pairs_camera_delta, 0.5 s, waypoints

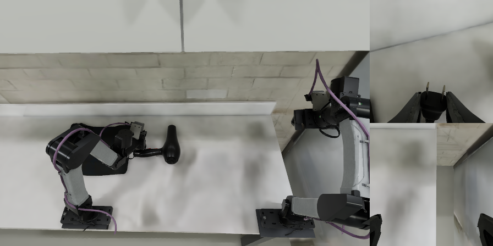R 441 -4 766, 3 12 99, 100 -2 -3, 90. L -211 50 1067, 31 -44 84, 94 27 -21, 22. Camera 952, -2 -57 -82

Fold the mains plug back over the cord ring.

R: position x=+0 y=+0 z=+0 | L: position x=+2 y=-7 z=-5 rotation rx=+2.9 ry=-0.2 rz=+0.4 grip=-22
